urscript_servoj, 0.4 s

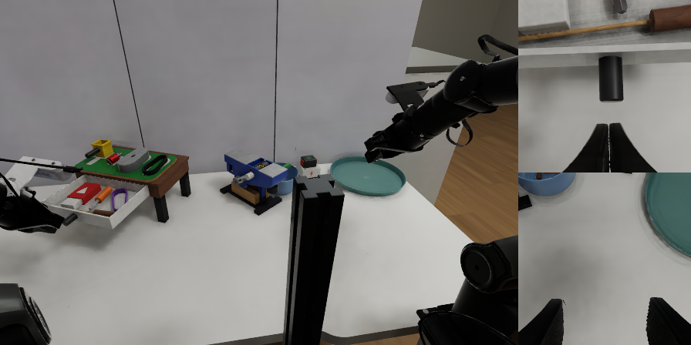R joints -2 62 -36 19 29 -29, 290 -281 215, 63 15 -77, 23 -97 0, 45. L joints 35 94 -40 -49 35 99, 305 382 111, 47 -24 -85, -46 -89 0, 0. Camera -224 70 498, 85 -16 -50, -18 -98 0
servoj([-0.0331, 1.0748, -0.6266, 0.3319, 0.5078, -0.5110]) # right
rq_move(140) # right
servoj([0.6046, 1.6341, -0.6999, -0.8553, 0.6145, 1.7347]) # left
rq_move(255) # left

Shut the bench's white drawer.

rq_move(138) # right
servoj([0.5721, 1.6850, -0.7046, -0.9131, 0.5786, 1.7707]) # left
